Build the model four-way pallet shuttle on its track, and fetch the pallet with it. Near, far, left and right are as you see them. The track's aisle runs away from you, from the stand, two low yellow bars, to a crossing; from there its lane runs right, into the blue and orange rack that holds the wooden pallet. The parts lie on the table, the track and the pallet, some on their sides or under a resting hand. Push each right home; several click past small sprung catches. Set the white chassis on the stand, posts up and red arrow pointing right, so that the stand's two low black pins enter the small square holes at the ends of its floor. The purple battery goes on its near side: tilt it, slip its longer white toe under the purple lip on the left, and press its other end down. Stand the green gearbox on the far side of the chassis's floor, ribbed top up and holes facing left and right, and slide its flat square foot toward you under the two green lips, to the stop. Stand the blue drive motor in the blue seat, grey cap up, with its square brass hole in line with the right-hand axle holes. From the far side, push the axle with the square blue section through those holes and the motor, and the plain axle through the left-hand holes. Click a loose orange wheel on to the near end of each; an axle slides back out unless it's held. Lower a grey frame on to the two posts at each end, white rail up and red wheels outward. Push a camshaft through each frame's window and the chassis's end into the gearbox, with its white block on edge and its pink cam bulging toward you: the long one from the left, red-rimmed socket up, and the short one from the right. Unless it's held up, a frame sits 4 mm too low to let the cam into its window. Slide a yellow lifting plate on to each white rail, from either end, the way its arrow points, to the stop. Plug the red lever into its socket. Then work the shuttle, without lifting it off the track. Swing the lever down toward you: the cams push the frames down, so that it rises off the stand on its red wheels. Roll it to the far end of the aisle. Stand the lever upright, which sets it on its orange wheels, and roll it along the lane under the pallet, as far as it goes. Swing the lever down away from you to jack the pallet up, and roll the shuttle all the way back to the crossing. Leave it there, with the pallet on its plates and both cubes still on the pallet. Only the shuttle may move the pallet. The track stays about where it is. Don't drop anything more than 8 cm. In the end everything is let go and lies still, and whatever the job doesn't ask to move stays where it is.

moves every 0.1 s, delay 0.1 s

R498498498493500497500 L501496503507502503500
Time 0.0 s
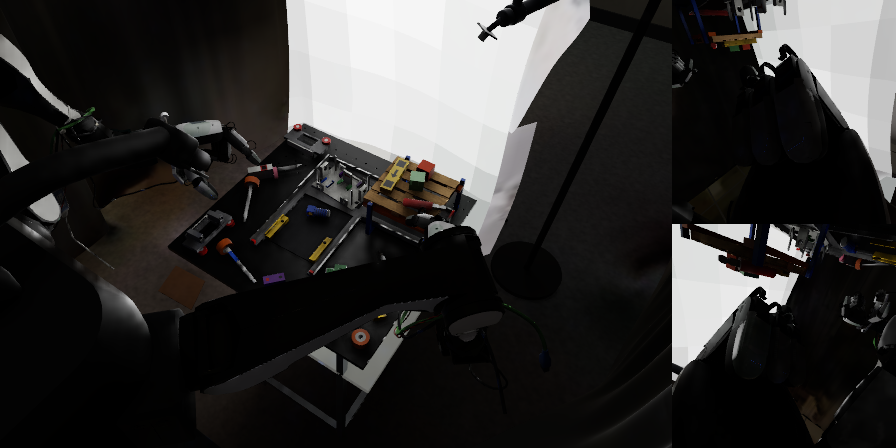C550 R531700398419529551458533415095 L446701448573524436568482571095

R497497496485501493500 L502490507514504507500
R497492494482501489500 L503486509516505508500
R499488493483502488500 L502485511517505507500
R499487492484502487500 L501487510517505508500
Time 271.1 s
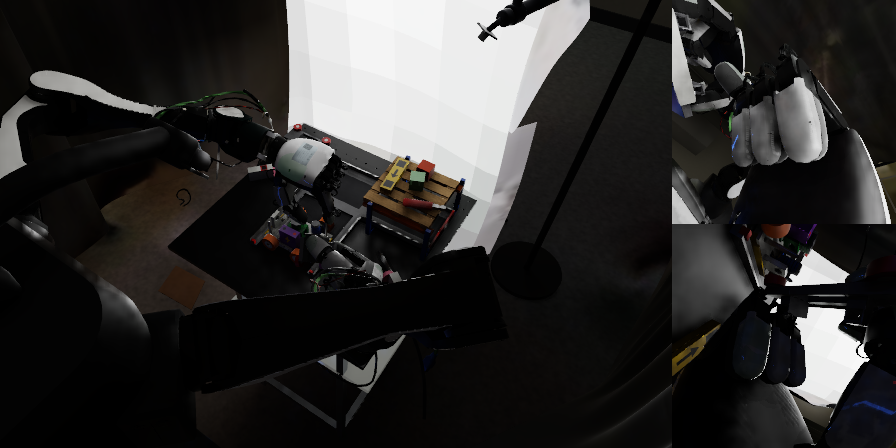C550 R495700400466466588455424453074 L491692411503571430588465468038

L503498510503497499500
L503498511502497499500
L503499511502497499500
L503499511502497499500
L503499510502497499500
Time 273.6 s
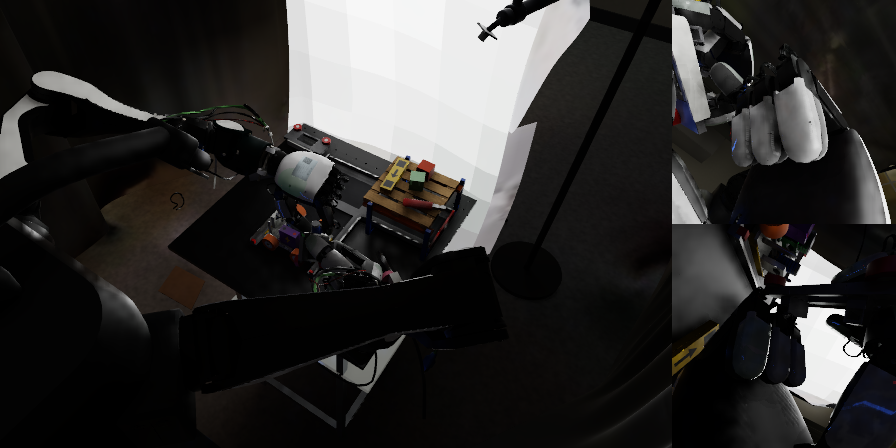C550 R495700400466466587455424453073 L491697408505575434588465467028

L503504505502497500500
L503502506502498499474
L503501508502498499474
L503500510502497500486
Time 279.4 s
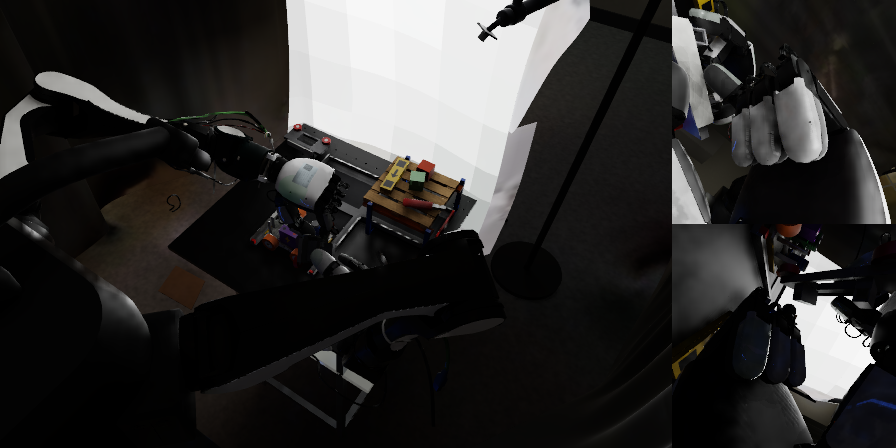C550 R497702394465466587456424452083 L491698406504575434588465467013

L503499511503497500491
L502499511502497500491
L503499511502497499491
L503498510502497499491
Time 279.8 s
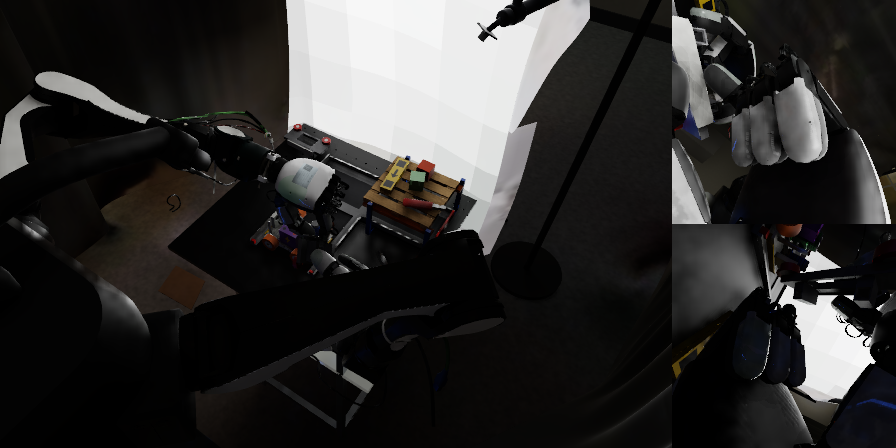C550 R497702394465466587456424453083 L491698406504575434588465467013

L503498510502497500491
L503499510502497500491
L503499511503497499491
L503499511503497499491
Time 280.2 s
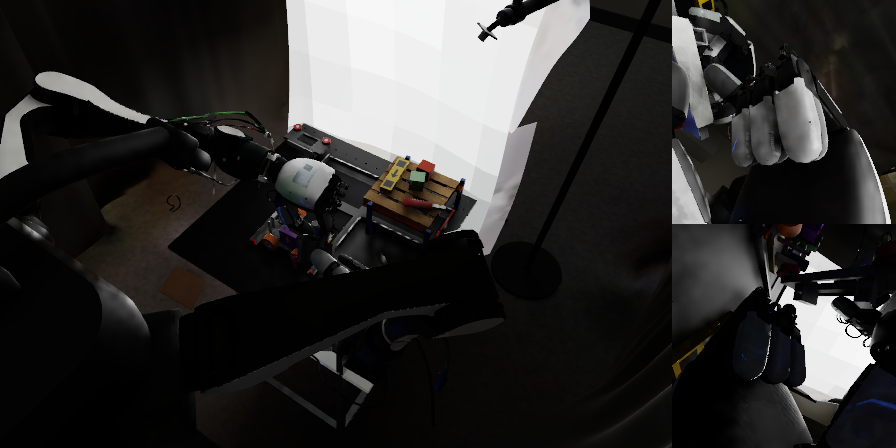C550 R497702394465466587456424453083 L491699406505575434588466467013

L503499510502497500491
L503498510502497500491
L502499511502497500491
L503498511502497499491
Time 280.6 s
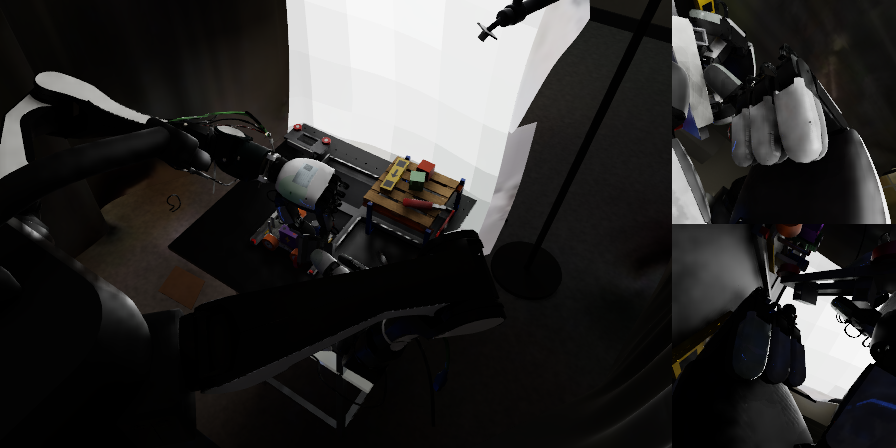C550 R497702394465466587456424453083 L491699406504575434588466467013

L503498511502497499491
L503498510502497499491
L503499510502497499491
L503499510502497500491
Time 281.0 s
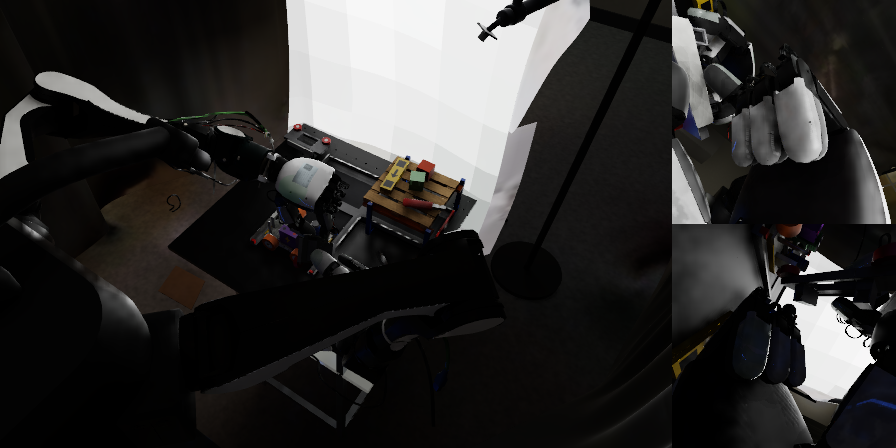C550 R497702394465466587456424453083 L491698406505575434588465467013

L502498510502497500491
L502499511502497500491
L503499510502498499491
L503499510502498499491
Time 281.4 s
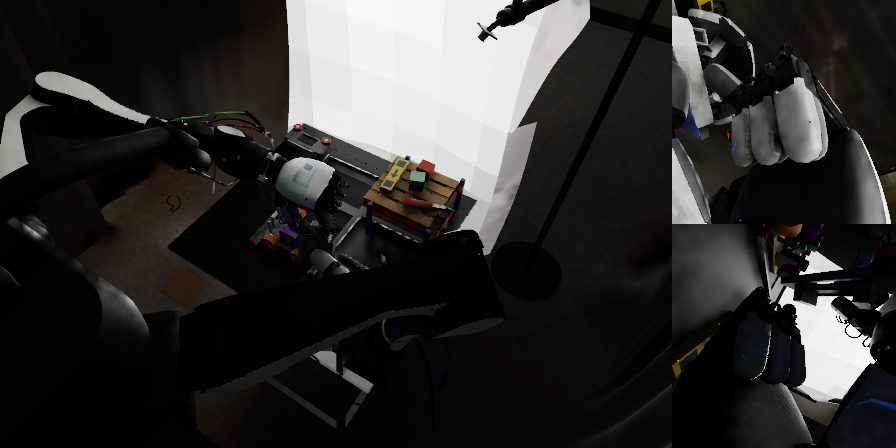C550 R497702394465466587456424453083 L491698406505575434588465467013

L503498510502497500491
L503499511503497500491
L503499511503497499491
L503498511502497499491
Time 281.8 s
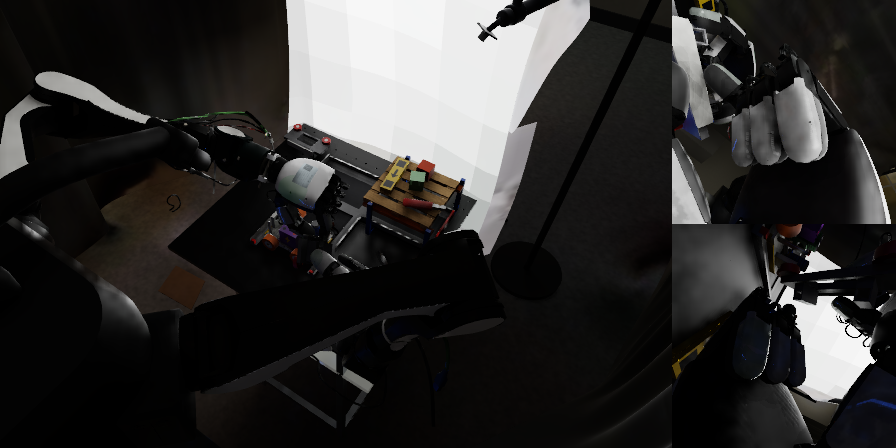C550 R497702394465466587456424453083 L491699406504575434588466467013

L503498510502497500491
L503499510502497500491
L503498511502497499491
L503498511502497499491
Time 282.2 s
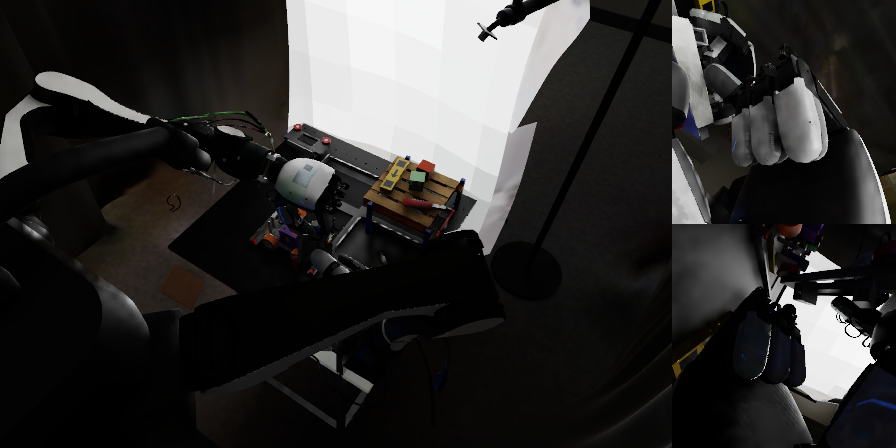C550 R497702394465466587456424453083 L491699406504575434588466467013

L503499510502497499491
L503499510502497499491
L502498510502497500491
L502498510502497500491
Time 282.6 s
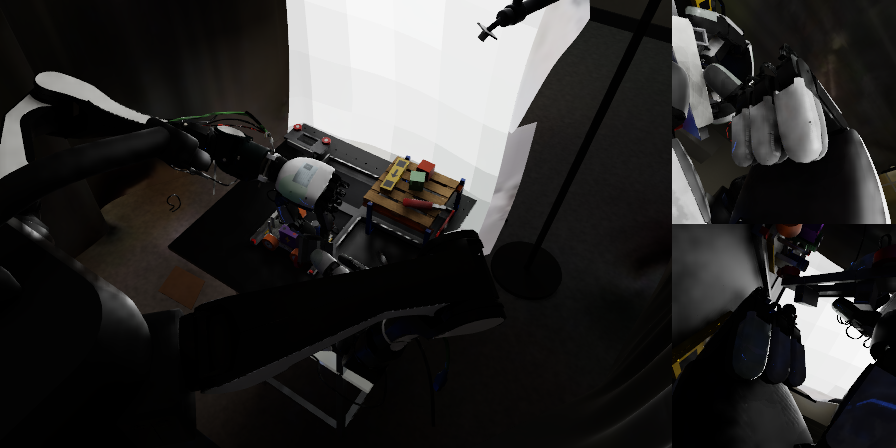C550 R497702394465466587456424453083 L491698406505575434588465467013

L503499511503497500491
L503499511503497499491
L503498510502497499491
L502498510
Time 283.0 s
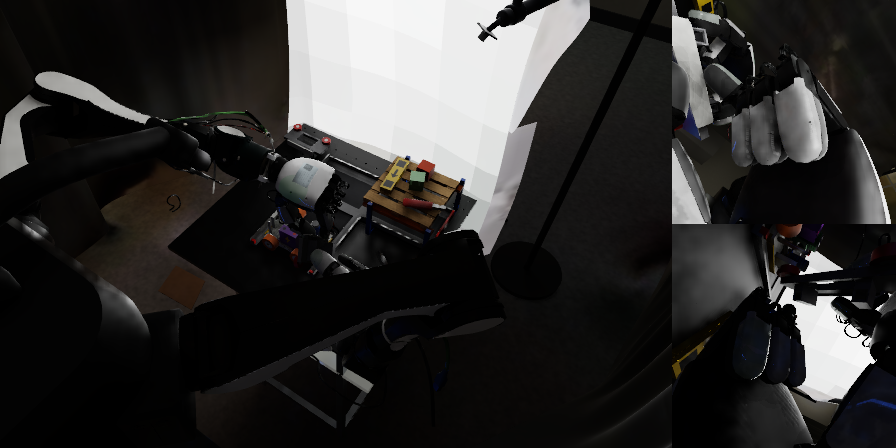C550 R497702394465466587456424453083 L491699407505575434588466467013

L502499510502498500491
L502499510502498500491
L503499510503497499491
L503498510502497499491
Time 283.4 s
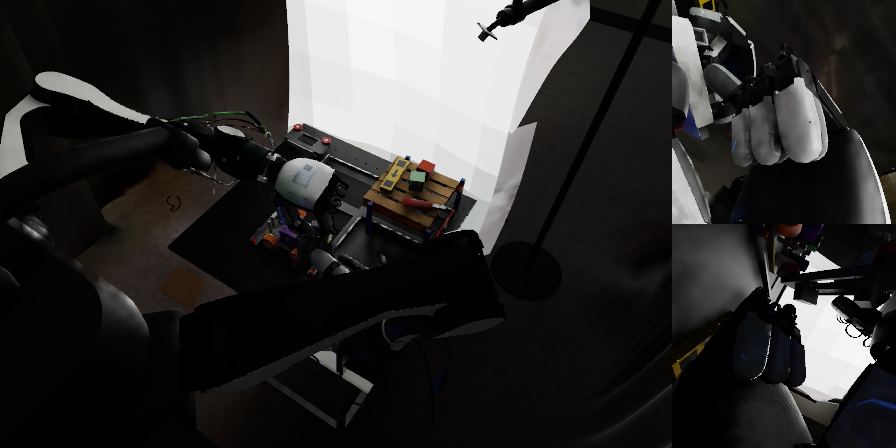C550 R497702394465466587456424453083 L491699406504575434588466467013

L503498510502497500491
L503499510502497500491
L503499511502497499491
L503498511502497499491
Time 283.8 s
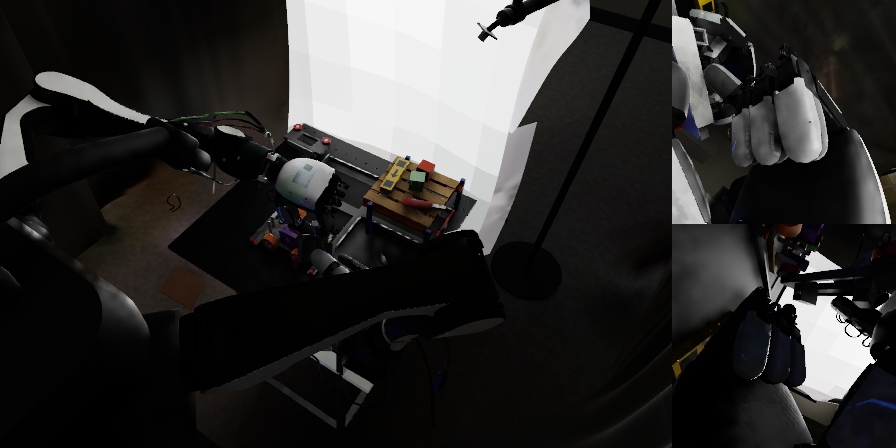C550 R497702394465466587456424453083 L491699406505575434588466467013

L503498510502497500491
L503499510502497500491
L503499511503497499491
L503498511502497499491
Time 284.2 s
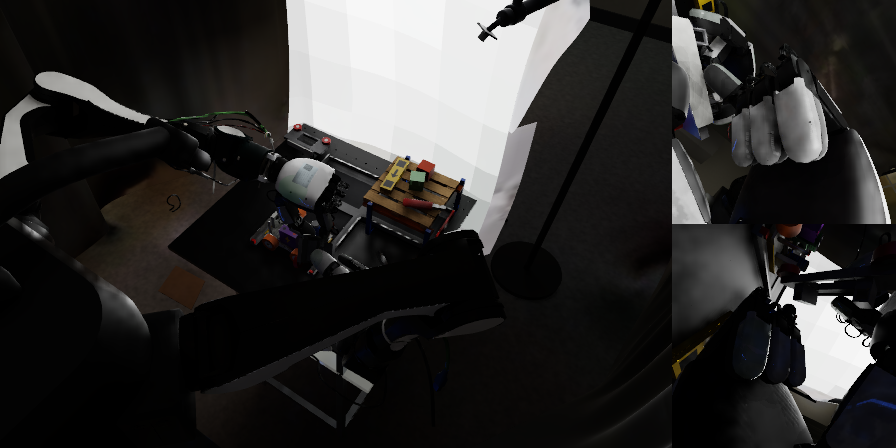C550 R497702394465466587456424453083 L491699407505575434588466467013

L502498510502497500491
L503498510502497499491
L503499510502497499491
L502499510502498500491
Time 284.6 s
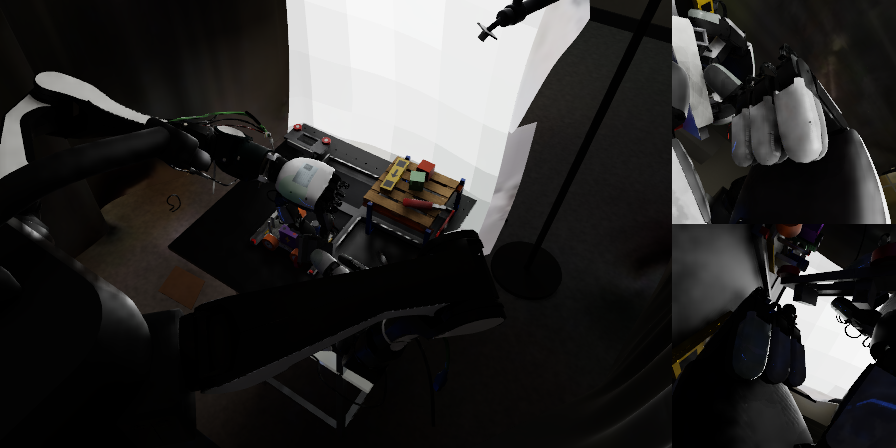C550 R497702394465466587456424452083 L491699407505575434588465467013

L502498510502498500491
L503498511503497499491
L504498511502497499491
L503498511502497499491
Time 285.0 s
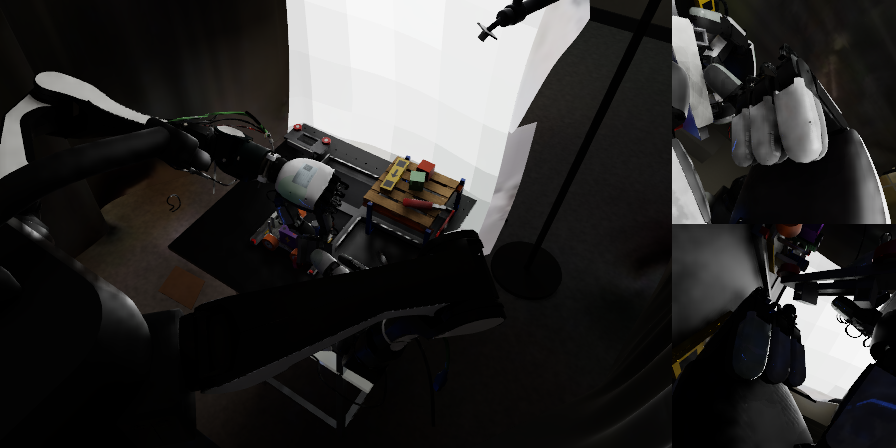C550 R497702394465466587456424452083 L491699406504575434588466467013

L503498510502497499491
L503499510502497500491
L503499511502497500491
L503499511502497500491
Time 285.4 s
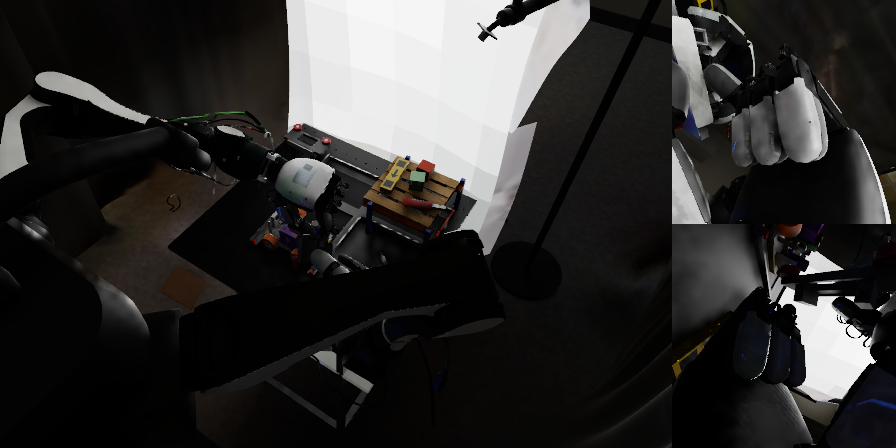C550 R497702394465466587456424452083 L491699406504575434588466467013

L503498510502497499491
L503498510503497499491
L503499511502497499491
L503499511502497500491
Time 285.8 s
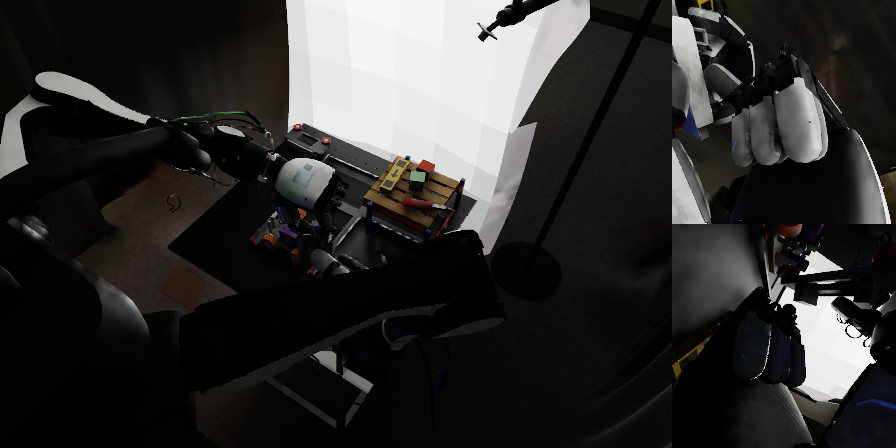C550 R497702394465466587456424453083 L491699406505575434588465467013

L503499510502497500491
L503499510503497499491
L503498510502497499491
L502498510502497500491
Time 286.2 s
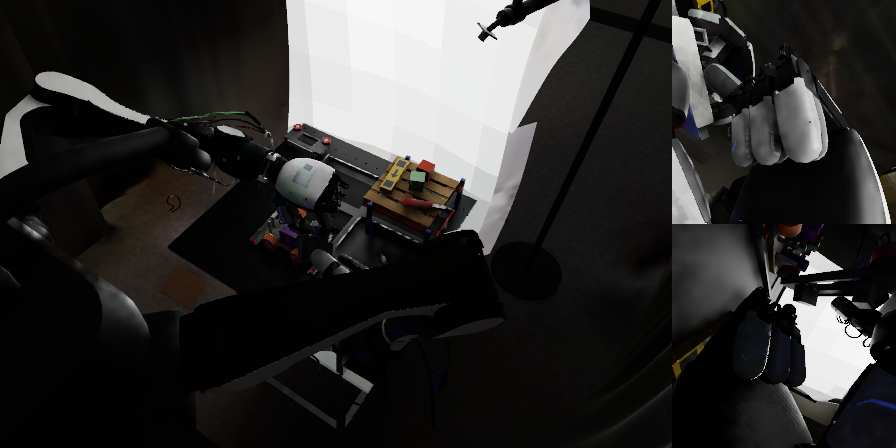C550 R497702394465466587456424453083 L491699407505575434588465467013

L502499510502497500491
L503499510502498499491
L503498510502498499491
L503498510502497500491
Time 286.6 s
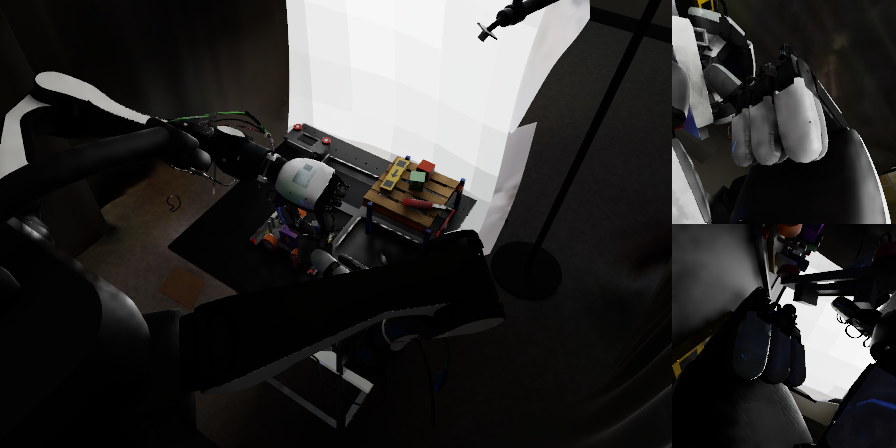C550 R497702394465466587456424453083 L491698406504575434588465466013

L503499511503497500491
L503499511503497499491
L503498511502497499491
L503498510502497500491
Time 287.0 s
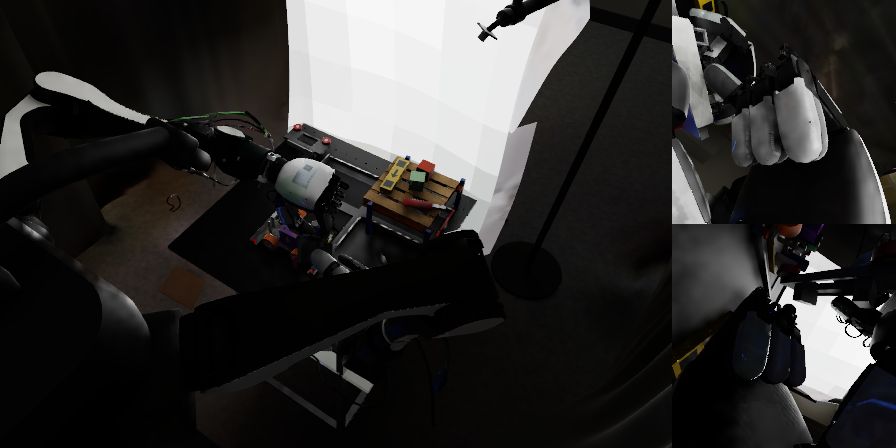C550 R497702394465466587456424453083 L491699406505575434588466467013

L503498510502497500491
L503498511502497499491
L503498511502497499491
L503498510502497499491
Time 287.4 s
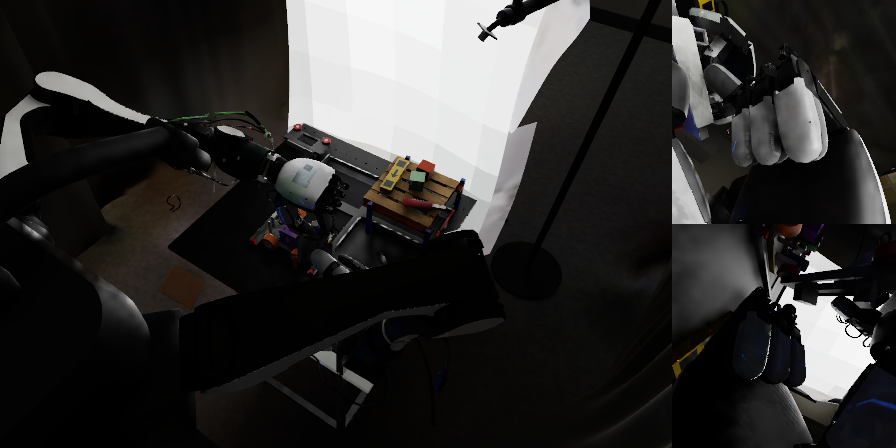C550 R497702394465466587456424453083 L491699406504575434588466467013

L503499510502497499491
L500494513505497498491
L498490516507497496491
R500501501502493497500 L496486518509497495491
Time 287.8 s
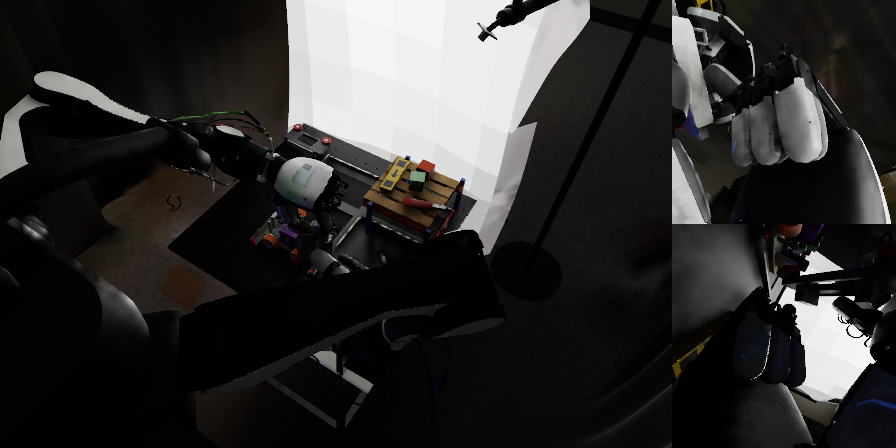C550 R497702394465466587456424453083 L490698407506577437587465466013

R501501501505486494500 L495485519509497495491
R503502501506484491500 L492482522513496494491
R503503501506484489500 L489481524516496493491
R502503501506484489496 L486480527519495492491
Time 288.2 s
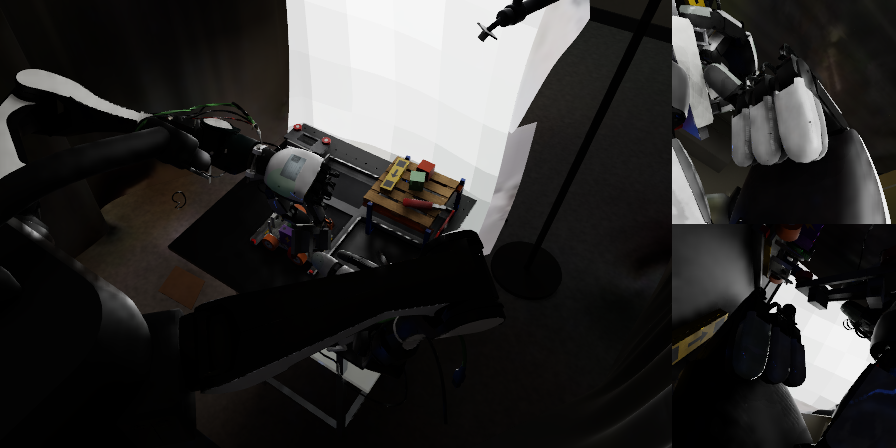C550 R498702394445465576459432439083 L487692411512584448584463461013

R503503502507484489500 L484482530520494492491
R503502502507484489500 L482485531520494494491
R502502502507485490500 L481488531520493495491
R502501502508485490500 L481492532521493496491
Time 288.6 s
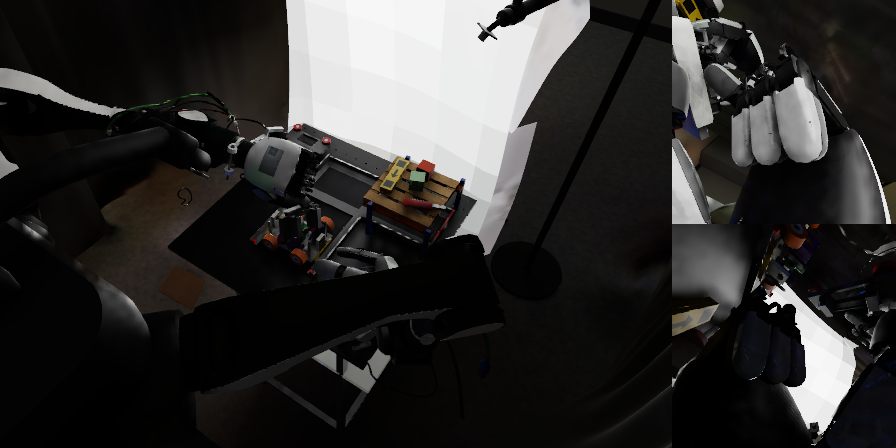C550 R498703394426468559465444425083 L481687418522593471582466454013

R502502502508484489500 L480497532520494498491
R502501502508484489494 L480503533520494500491
R502501502507485490494 L479507533521494501491
R502501502507485489493 L479513533521496504491
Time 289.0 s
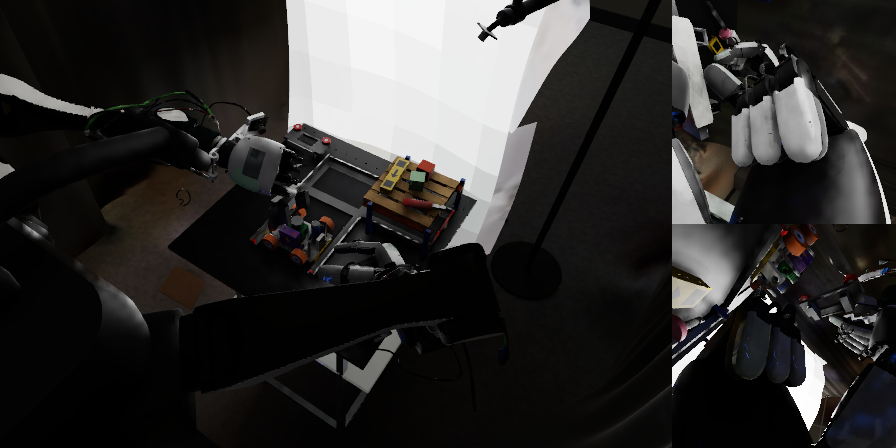C550 R499704394411475538475456414080 L475688427525597498583477449013

R502502502508484489495 L478517532520496506491
R502501503507485490494 L481519530518497506491
R501501503506488491500 L484519526513498506491
R501501502505491493500 L488516522511498505491
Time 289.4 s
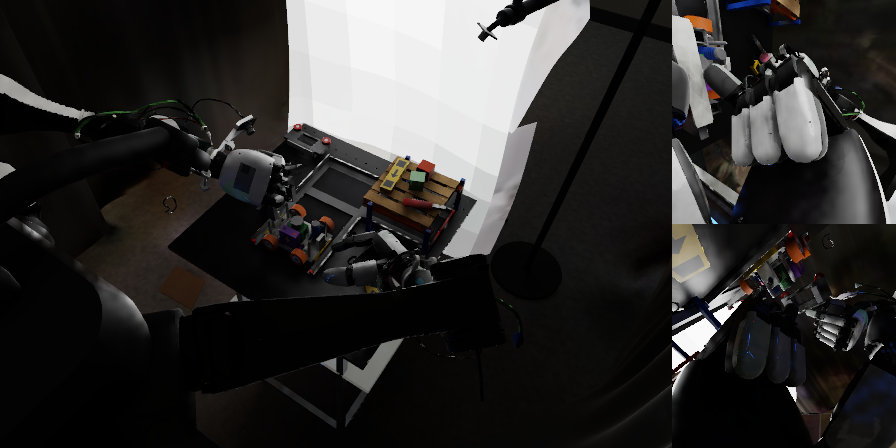C550 R500704395403486518487467406074 L468696433517597517584495445013

R501501502506489492500 L494507518508498502491
R501501502507486490500 L497500514504497500491
R502501503507485488494 L499497512502497499491
R502501502507485488494 L499497511502497500491
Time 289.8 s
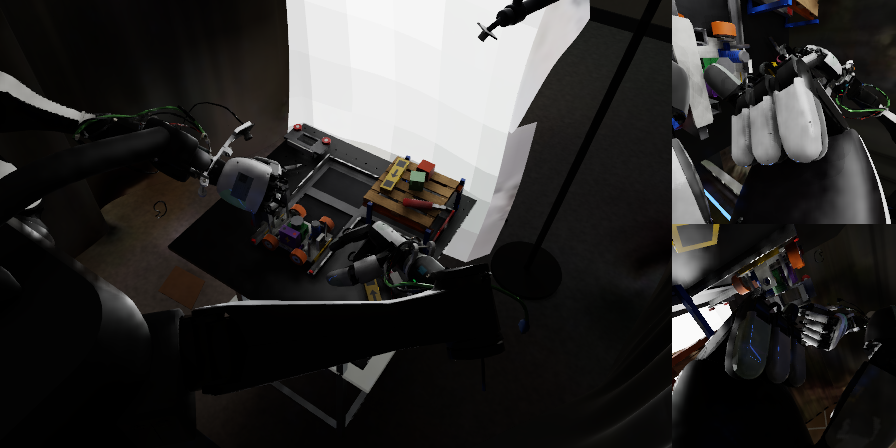C550 R500705395400498500500475403072 L466699435515597521584499445013

R502501503507486488493 L500497512503497500491
R502501503507486488500 L500496513504498499491
R501501503507486488495 L500495512504498499491
R501502503507485487500 L499496513503497499491
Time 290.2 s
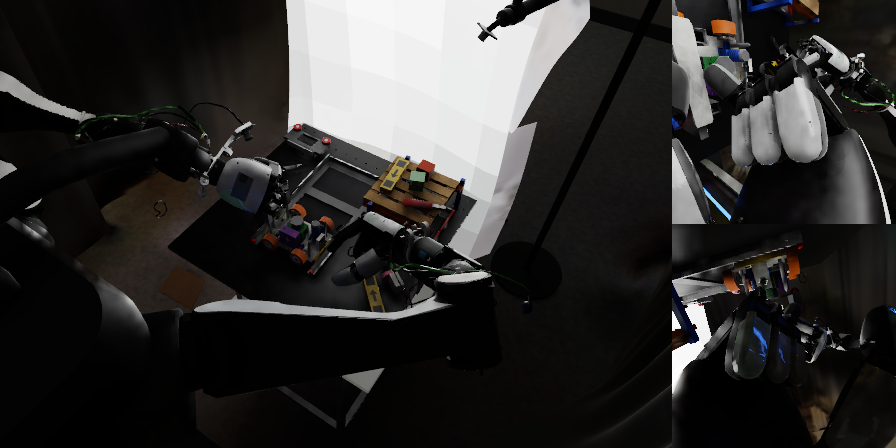C550 R501706396403516481516483403066 L466699435515597522583500445013

R501501503507486487494 L500496512503497499491
R502501503507486487495 L500497512503497499491
R502501502507486487494 L499497512503497500491
R502501502507486486500 L499497511503497500491
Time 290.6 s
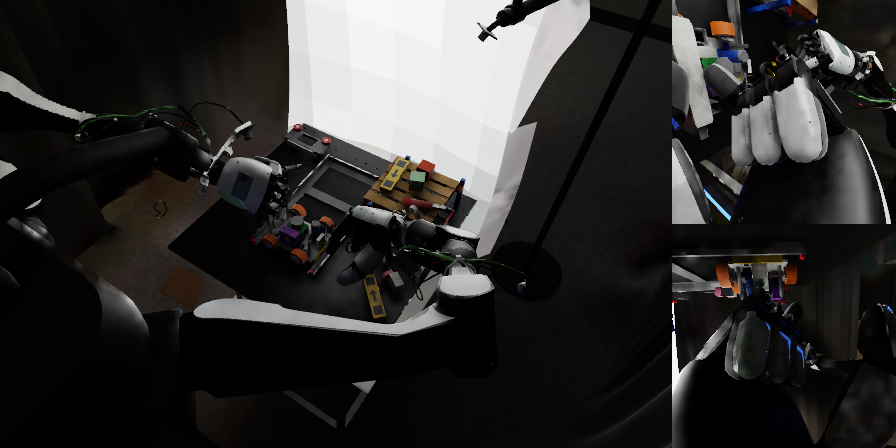C550 R502707396413535466532487406061 L466699435515597521584499445013

R501500502506487487500 L500496512503498499491
R500500502506487487500 L500496512503498499491
R500501502507486486500 L500496512503497499491
R499501502507486486500 L500496512503497499491
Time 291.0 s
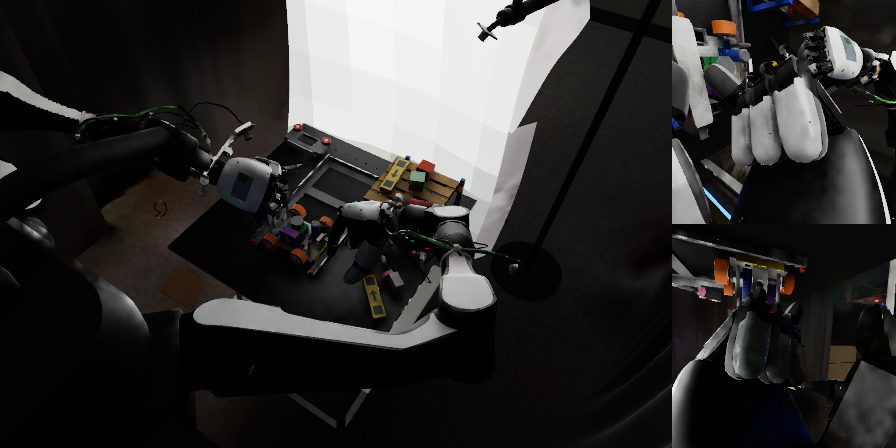C550 R503708396429554455546487412060 L466699435515597521583500445013

R499501502506487486500 L500496511503497499491
R500501502506487486500 L499496511503497499491
R500501503506487486500 L499496511503497499491
R500500502506487486500 L499497511503497500491
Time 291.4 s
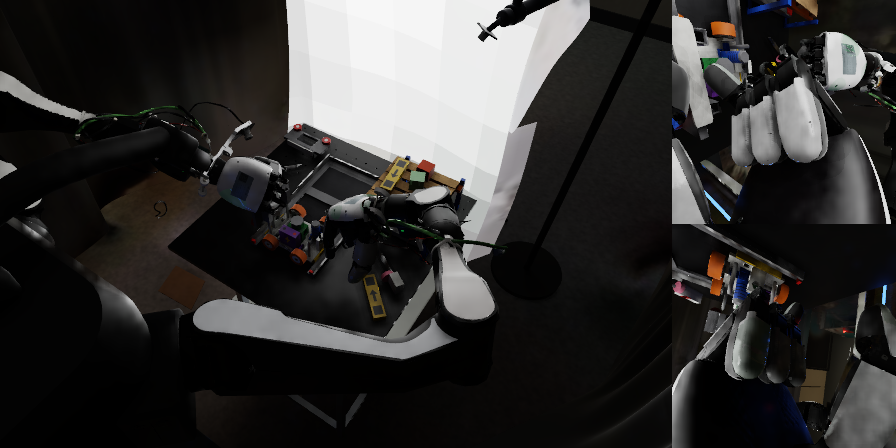C550 R504708397449569449557483420060 L466699435515596521584499445013

R499500502507487485500 L499497512503498500491
R499500502506487485500 L500496511503498499491
R499500502506487485500 L500496511503498499491
R500501502506487485500 L500496511503497499491
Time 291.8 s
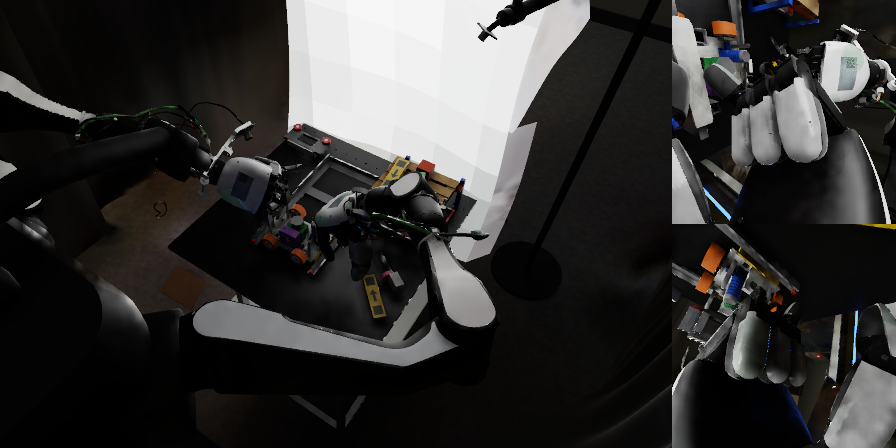C550 R504709397474581448566476429060 L466699435515597521583500445013

R499501501506487486500 L500496511503497499491
R499500501506488486500 L499497511503497499491
R500500502506488485500 L499497512503497500491
R500500502507487485500 L499497512503497500491
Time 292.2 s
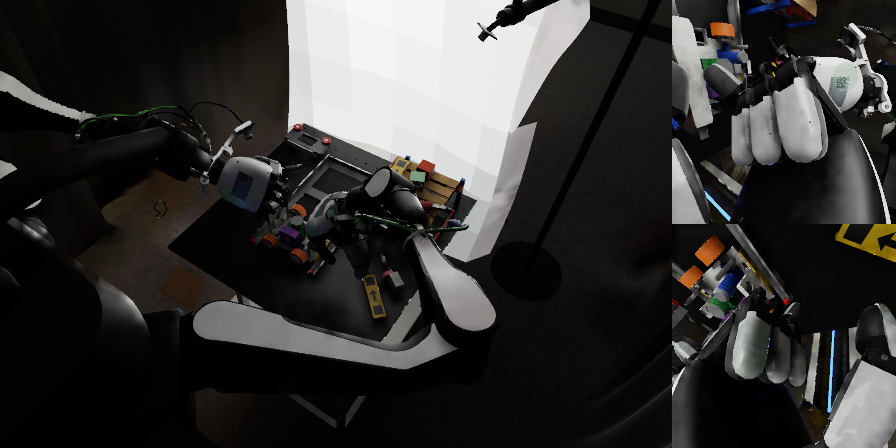C550 R505710398500588452571466439060 L466699435515597521584499445013

R499501502506487485500 L500496512504498499491
R499501501506487485500 L500496511503498499491
R499500502504492491500 L499497511503497499491
R497499501502497497500 L499496511503497499491
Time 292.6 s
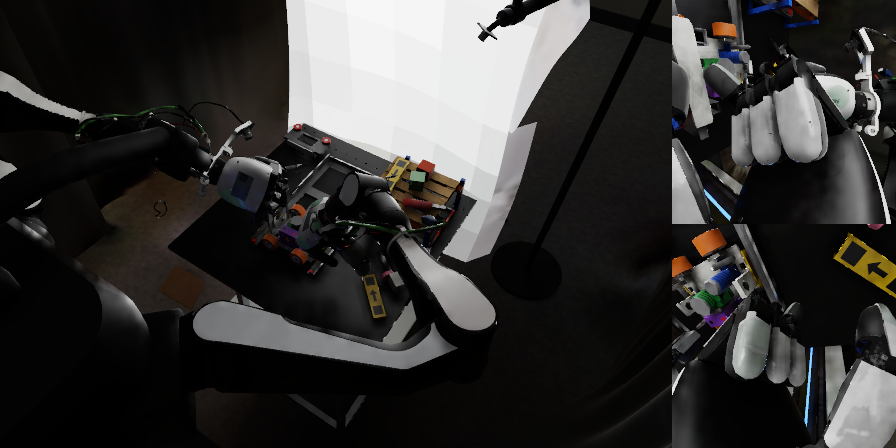C550 R505710398523589460573457447060 L466699436515596522584499445013

L499497511502497500491
L499497511503498500491
L500496512504498499491
L500496512503497499491
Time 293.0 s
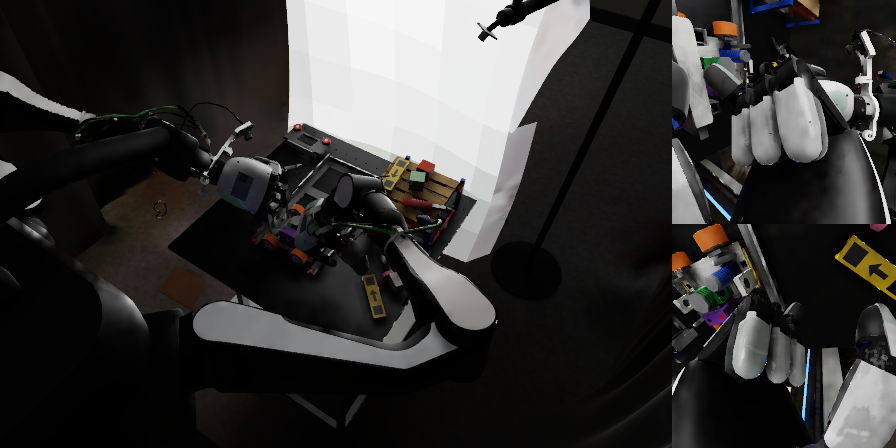C550 R505710398523589460573457447060 L466699436515596522584500445013

L499497511502497499491
L499497511503497500491
L499497511503498500491
L500496511504498499491
